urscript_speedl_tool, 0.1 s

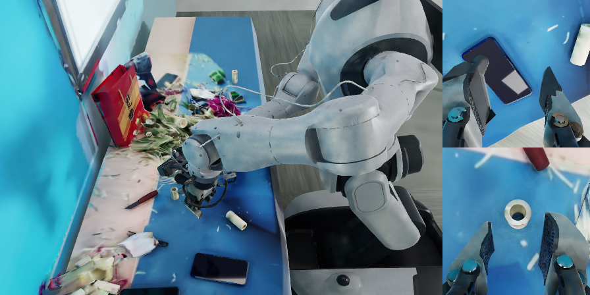R -141 891 796, -75 65 -14, -19 -1 98, 40. L -62 775 626, -13 99 11, 66 0 75, 40. Camera 942, -1 67 74, 100 1 0

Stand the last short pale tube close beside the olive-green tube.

speedl(in_tool([-0.014, -0.011, 0.031, 0.03, -0.04, 0.06]), a=5) # right
rq_move(170) # right
speedl(in_tool([0.000, 0.000, 0.000, 0.00, 0.00, 0.00]), a=5) # left
rq_move(168) # left
